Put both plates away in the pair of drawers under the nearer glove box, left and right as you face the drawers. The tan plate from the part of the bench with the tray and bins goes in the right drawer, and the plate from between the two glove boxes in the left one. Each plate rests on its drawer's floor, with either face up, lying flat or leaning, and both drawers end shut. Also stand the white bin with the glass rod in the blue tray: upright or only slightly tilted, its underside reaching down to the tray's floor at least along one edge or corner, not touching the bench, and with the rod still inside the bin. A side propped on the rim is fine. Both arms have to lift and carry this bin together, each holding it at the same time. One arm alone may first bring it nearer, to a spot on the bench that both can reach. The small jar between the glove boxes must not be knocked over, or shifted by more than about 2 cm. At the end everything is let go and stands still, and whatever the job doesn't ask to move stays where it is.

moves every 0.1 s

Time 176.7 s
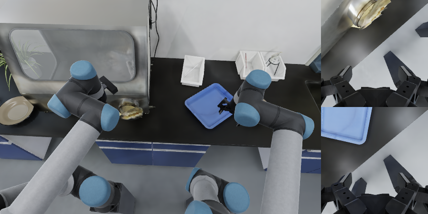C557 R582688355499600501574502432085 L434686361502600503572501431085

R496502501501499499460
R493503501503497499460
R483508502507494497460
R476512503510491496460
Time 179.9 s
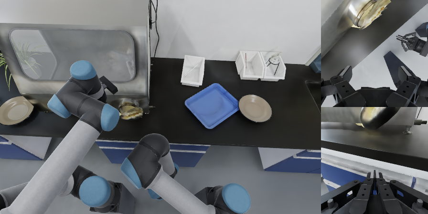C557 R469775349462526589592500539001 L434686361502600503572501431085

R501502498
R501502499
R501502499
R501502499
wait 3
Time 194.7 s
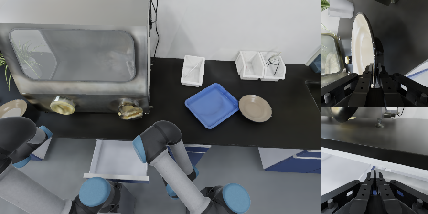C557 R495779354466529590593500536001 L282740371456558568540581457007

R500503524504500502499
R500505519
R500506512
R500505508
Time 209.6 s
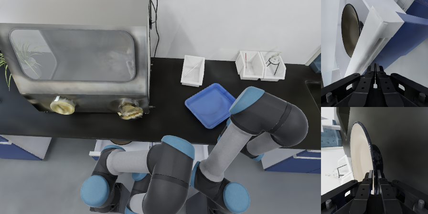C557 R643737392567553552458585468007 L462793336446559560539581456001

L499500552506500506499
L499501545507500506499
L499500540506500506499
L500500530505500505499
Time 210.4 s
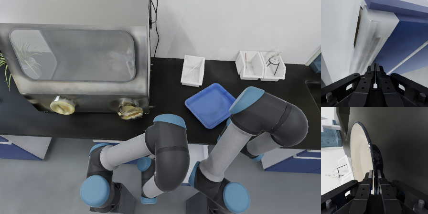C557 R643737392567553552458585468007 L463793358441546566530589465001

hold
hold
hold
R499498495499501501493 L500500501
R497495491499502502493 L500500502
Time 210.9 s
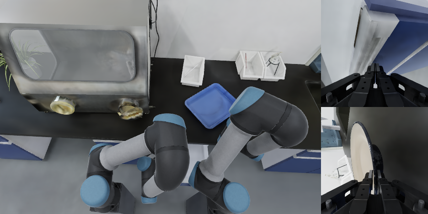C557 R642736391567554551457584467007 L463793359441546566530589465001

R496491483498504503493 L500500503
R495488478497505504493 L500500503
R494487474496506504493 L500500502
R494486474497506505493
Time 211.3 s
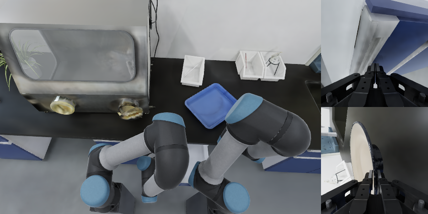C557 R640732383567559545451581467007 L463793360441546566530589465001

R494487475497506505493 L500498495
R494487474497506505493 L500496490
R494488474497506504493 L500489478
R494488474497506504493 L500484469
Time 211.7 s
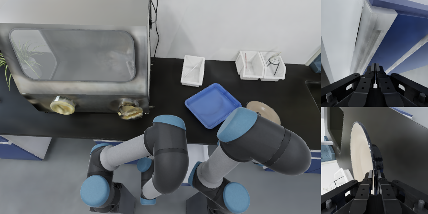C557 R637727374567564538444577469007 L463791355441546566530589466001

R493489474497506505493 L498474468498498497499
R493489474496506505493 L495469474496497495499
R491490471496507505493 L491456483491495490499
R490490469495507505493 L488447488488495487499
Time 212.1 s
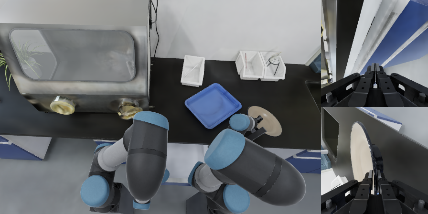C557 R633723364565570530437571470007 L461778346442555560539583461001

R484489457494509506493 L485438491486494484499
R479488448493511508493 L483435491486493484499
R468490441492511508493 L479435494486493483539
R461493442491509507493 L475436497486493483539
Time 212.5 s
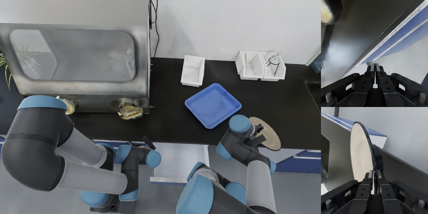C557 R623719346561578515426562473007 L454755344451576543557565451008

R450498448490504505493 L469439503487494483538
R444501454490502504493 L465440506488494484525
R437506460490498503493 L461442509489495484514
R435507463490497503493 L459443510489495484500
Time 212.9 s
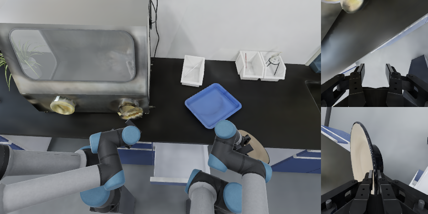C557 R602720330556583504423554467007 L441733347465590527572544447040

R434511467491493502493 L458445511489495484500
R435514469491492502493 L459446512489495485500
R436521471491488503493 L466454510491496487500
R436525473491487503493 L472461508493496489500
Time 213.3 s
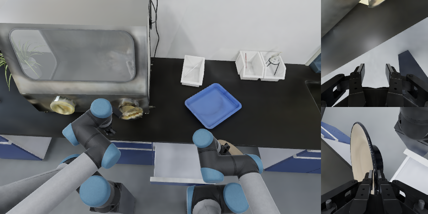C557 R577726319553585501426547452007 L427714352480597513581524447040

R441528479492486503493 L482475505496498492500
R445529483493487502493 L488482503497498495500
R451530489494488501493 L496493501
R452531492496489500493 L499496500
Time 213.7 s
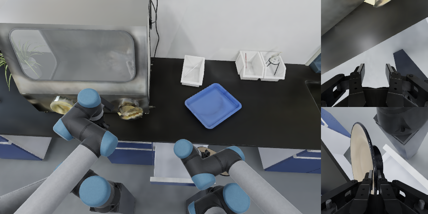C557 R557737314550586503434540437007 L423709353485599509584517448040

R455534498497490499493
R457536502499491499493
R460539508501492498493
R462540511503494497493
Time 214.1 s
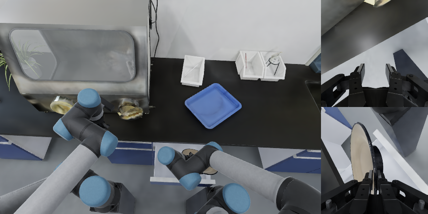C557 R542750316551586509442541430007 L423709353485599509584517448040

R467542516505495496493
R471543518506497495493
R477545522508498495493
R480546525510499496493
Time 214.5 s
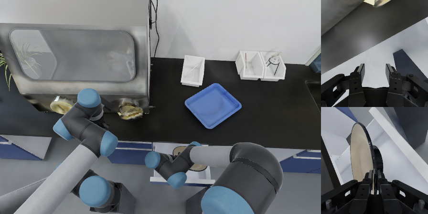C557 R531766323555582518447551432007 L423708353486599508584517448040

R486546528513499496493
R489546529514500496493
R495544530515502496493
R498543531516503497493
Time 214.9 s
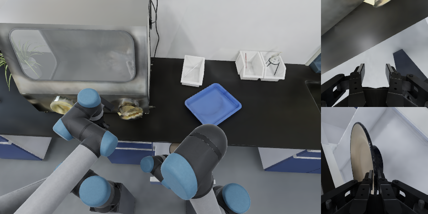C557 R528782334559574532449565443007 L423708353486599508584517448040

R502538530517504498493
R504534528517505498493
R505525521513504499493
R504518515509502499493
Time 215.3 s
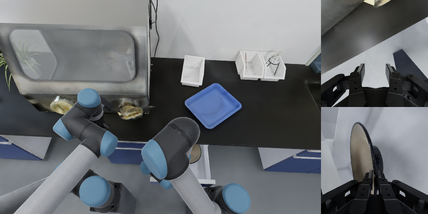C557 R529793343562566543448575460007 L423708353486599509584517448040

R502512510505501499493
R502510508503501499493
R501507504
R502504501
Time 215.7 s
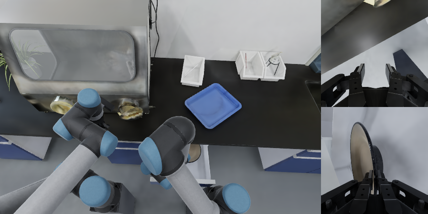C557 R529796346563564545448577463007 L423708353486599509584517448040

R501502500
R502502500
R502502500
R502502500
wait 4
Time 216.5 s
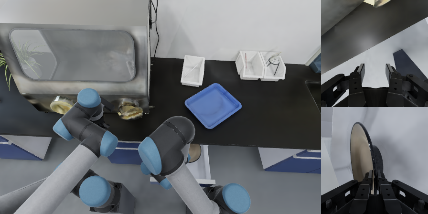C557 R530796346563563545449577463007 L423708353486599509584517448040

R499501499500500501533
R498501498499500501533
R497502497499500502533
R496502497498500502522
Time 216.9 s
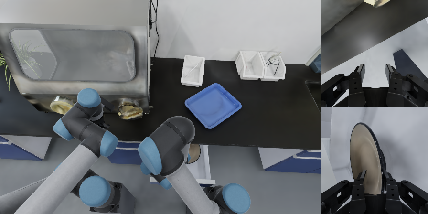C557 R529797345562565544448576462035 L423708353486599509584517448040

R493500495497500505510
R492498493495500507500
R490494492494500508500
R490492493495500507500
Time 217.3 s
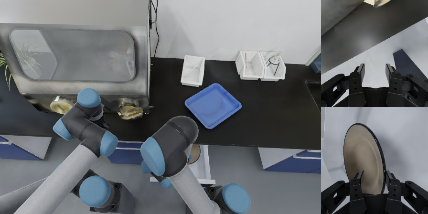C557 R526796343557571540442570458040 L423708353486599509584517448040

R490479493497500504500
R491468493
R492459488501500499460
R494459484502500498460
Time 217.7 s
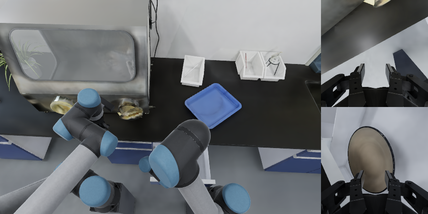C557 R524785340557572540441569458032 L423708353486599509584517448040

R501466472503501497461
R506473464504501497476
R514478447505502495491
R517477438505502494500
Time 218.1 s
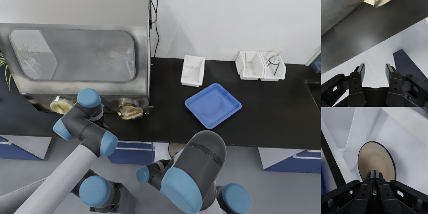C557 R526775325562567542445574462001 L423708353486599509584517448040

R519479435505503493500
R516481439505502493500
R510493445506502492499
R504502450507501492499
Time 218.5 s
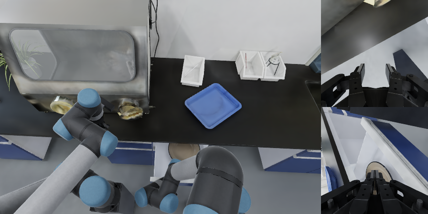C557 R530770304569557544453582468001 L423708353486599509584517448040

R496518457508501491499
R492526460508500490499
R492536473506500491499
R495540484504500494499
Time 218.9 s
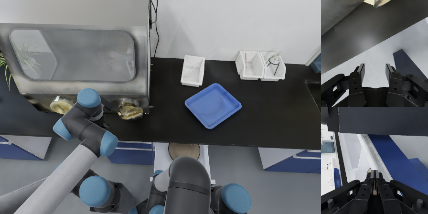C557 R528778292575545549463589475001 L423708353486599509584517448040

R498543499502501497499
R499544505
R500533509
R501522509
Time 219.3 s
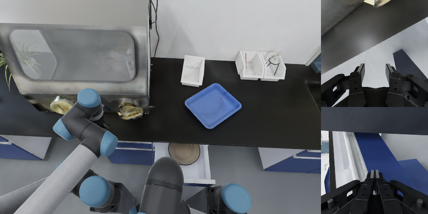C557 R527794293577542549465591477001 L423708353486599509584517448040

R500509510
R500505511
R500501513
R501501514
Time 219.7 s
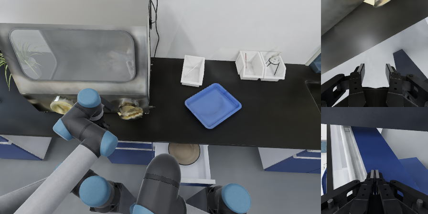C557 R527795298576542549465591477001 L423708353486599509584517448040

R501500520501500499499
R501501526
R501500535501500498499
R501501541501500498499
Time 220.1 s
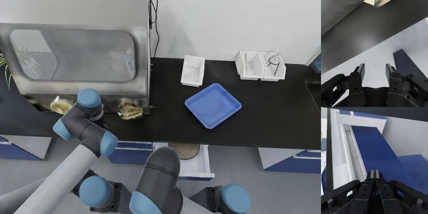C557 R528795308577540549466592478001 L423708353486599509584517448040

R501500549
R501501554501500498499
R500500557
R500500557501500498499
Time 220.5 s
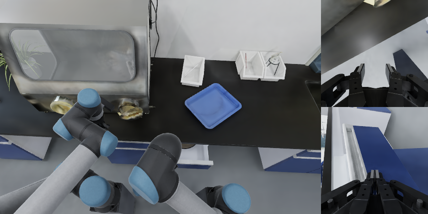C557 R529795328578538550468593479001 L423708353486599509584517448040

R500500555502500499499
R500501554
R500501548501500499499
R500500542
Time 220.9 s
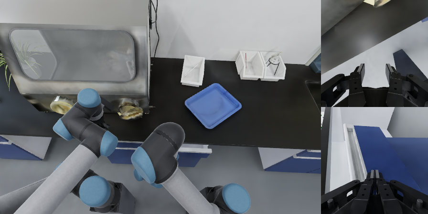C557 R529796347578536551470593481001 L423708353486599509584517448040

R500500532501500498499
R500500527
R500501517
R500501512
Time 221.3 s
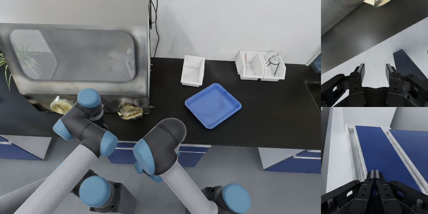C557 R530795356579534551471594481001 L423708353486599509584517448040

R500501504
R500500502
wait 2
R500500501
R500500502
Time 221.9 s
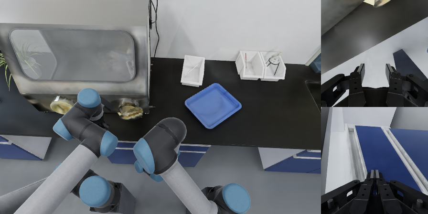C557 R530795357579534551471594481001 L423708353486599509584517448040

R500500503
R500500503
R500500502
hold
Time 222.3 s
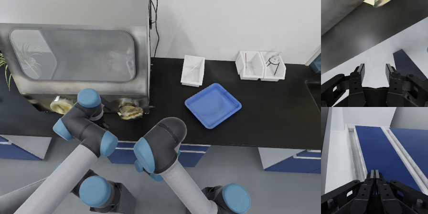C557 R530795358579534551471594481001 L423708353486599509584517448040

R500498496
R500496491
R500490479
R500485470
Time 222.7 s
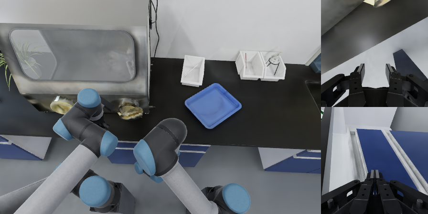C557 R530793353579534551472594481001 L423708353486599509584517448040

R501475469498500504539
R503469474496500506539
R506457483493500511539
R507448489491500513526
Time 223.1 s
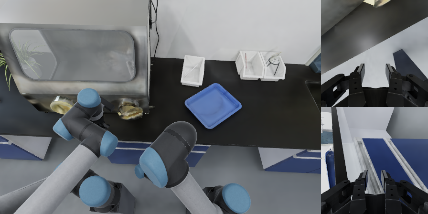C557 R531781345576544549463590476033 L423708353486599509584517448040

R511440497490501517513
R513437501490502517500
R518439512492504518500
R521442520494505517500
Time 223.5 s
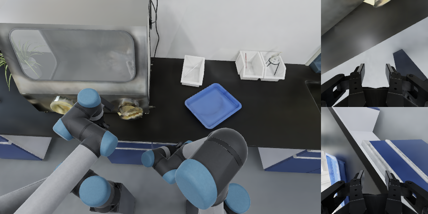C557 R537759346565564541444577469040 L423708353486599509584517448040

R526447532497507516500
R528450538498508516500
R529452544499509515500
R529453545499509515500
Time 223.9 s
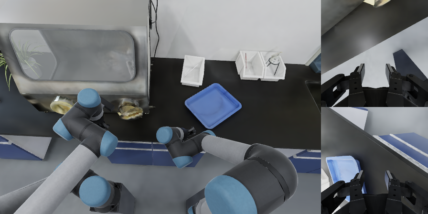C557 R547741360555577533427563474040 L423708353486599509584517448040

R527457548500508514500
R525461550500508515500
R522467554500508514500
R521470556500508513500
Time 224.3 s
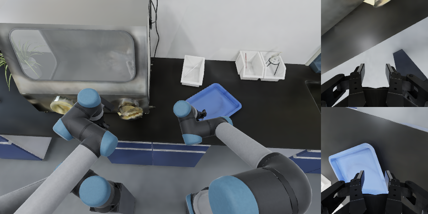C557 R557727379544585528415549483040 L423708353486599509584517448040

R519477560500507512500
R517482563500507512500
R514489567499507512500
R512494569499507511500
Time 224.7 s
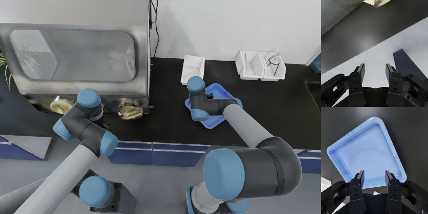C557 R565721402533591525407536491040 L423708353486599509584517448040

R511498571499506511500
R511500572500506510500
R510500572500506511500
R509500573500507510500
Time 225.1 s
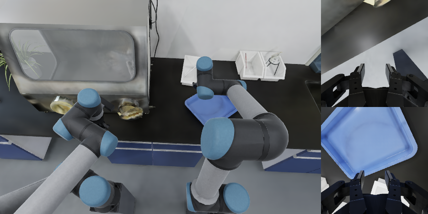C557 R570720429523595523403524499040 L423708353486599509584517448040

R509500573499507511500
R510500573499506510500
R510501572499506511500
R510501572500506510500
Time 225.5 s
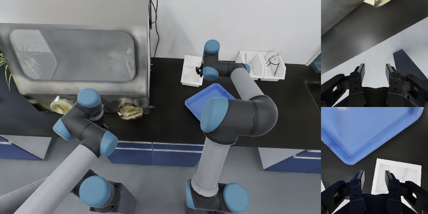C557 R575720455512597521401511507040 L423708353486599509584517448040

R509501571500507510500
R509501569500506510500
R508501558499505509500
R506501549499504507500
